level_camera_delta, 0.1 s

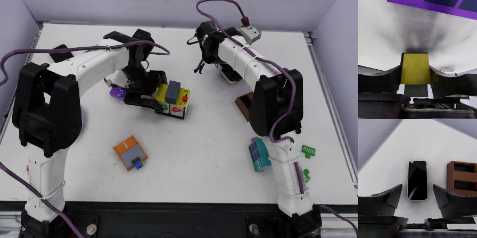R 234 640 540, 74 51 44, 51 -1 -86, 95. L -36 649 389, 27 96 -4, 24 -2 97, 72. Camera 698, 3 90 44, 100 -3 0

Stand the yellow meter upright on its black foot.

R500500500500500500501 L497516495496500501459
